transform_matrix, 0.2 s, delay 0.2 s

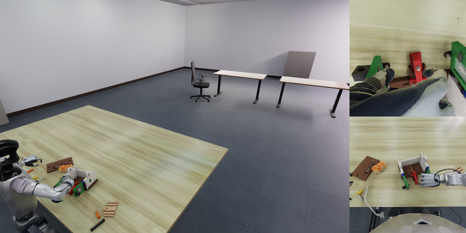R 226 -66 92, 26 13 -96, -14 99 9, 40, tips -2 70 136, 0 124 134, -12 81 87, -26 81 86, -39 85 77. L 236 356 124, 51 -6 -86, 86 4 51, 25, tips 2 77 133, 2 117 134, 12 82 88, 27 82 88, 40 85 79. Camera -206 -1270 1109, 76 50 -41, 55 -84 0
right matrix: -0.956 -0.140 0.259 0.226 -0.111 0.986 0.125 -0.066 -0.273 0.091 -0.958 0.092; gripper: 0.040; thumb: -0.002 0.070 0.136; index: 0.000 0.124 0.134; middle: -0.012 0.081 0.087; ring: -0.026 0.081 0.086; little: -0.039 0.085 0.077
left matrix: -0.005 0.861 0.508 0.236 0.997 0.041 -0.060 0.356 -0.072 0.506 -0.859 0.124; gripper: 0.025; thumb: 0.002 0.077 0.133; index: 0.002 0.117 0.134; middle: 0.012 0.082 0.088; ring: 0.027 0.082 0.088; little: 0.040 0.085 0.079

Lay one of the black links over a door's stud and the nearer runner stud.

right matrix: -0.955 0.035 0.294 0.212 0.101 0.973 0.210 -0.084 -0.278 0.230 -0.933 0.126; gripper: 0.045; index: 0.000 0.123 0.134; middle: -0.011 0.081 0.086
left matrix: -0.054 0.941 0.335 0.208 0.998 0.045 0.035 0.400 0.018 0.337 -0.941 0.089; gripper: 0.024; little: 0.040 0.086 0.079
